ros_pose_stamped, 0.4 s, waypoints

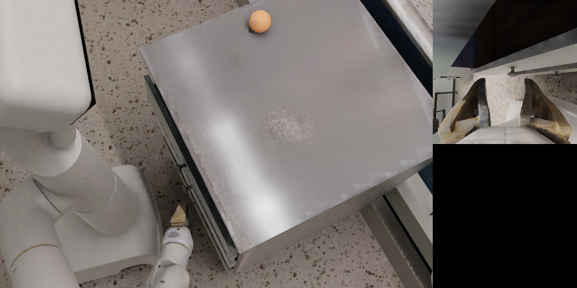R 248 -106 -323, 37 79 -49, 10 -56 -82, 55. Camera 264 -400 1003, 9 34 -94, 97 -25 0
pose: {position: {x: 0.2485, y: -0.1055, z: -0.3231}, orientation: {x: -0.862, y: 0.044, z: -0.193, w: 0.467}}
gripper: {position: 0.0549}

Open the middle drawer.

pose: {position: {x: 0.2337, y: -0.0731, z: -0.3689}, orientation: {x: -0.854, y: 0.049, z: -0.191, w: 0.482}}
gripper: {position: 0.0680}
